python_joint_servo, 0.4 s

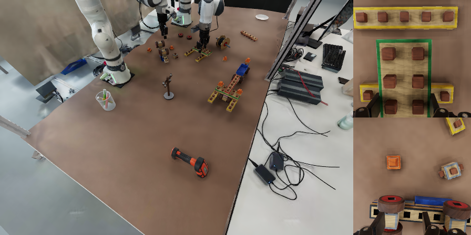R joints 48 -2 28 -142 2 140 21, 113 -72 153, 0 0 -100, 80 -59 0, 54. L joints -30 37 -23 -103 21 137 130, 423 28 64, 2 0 -100, 22 97 1, 64. Camera 821 -1087 765, -29 48 -83, 87 49 -2
right.servo_j([0.831, -0.042, 0.480, -2.475, 0.035, 2.440, 0.362])
right.gripper.move(0.054)
left.servo_j([-0.522, 0.644, -0.406, -1.800, 0.372, 2.386, 2.261])
left.gripper.move(0.064)

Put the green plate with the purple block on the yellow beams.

left.servo_j([-0.545, 0.639, -0.408, -1.811, 0.374, 2.390, 2.233])
left.gripper.move(0.023)
